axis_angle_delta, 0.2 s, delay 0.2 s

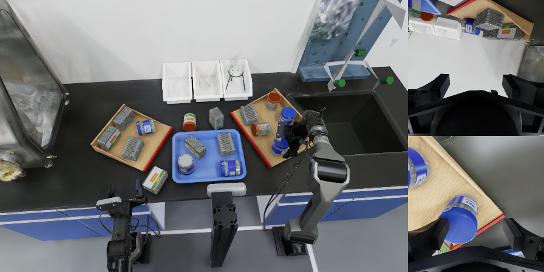R 364 -345 110, 9 14 -99, -95 31 -4, 83. L 183 310 186, 99 7 -10, -9 98 -18, 85. Camera -174 33 1032, 55 -2 -83, -5 -100 -1

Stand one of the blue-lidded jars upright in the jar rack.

right position: 1.5 -0.4 0.7; rotation: 0.63 -0.17 -0.75 17.0; gripper: 8.5
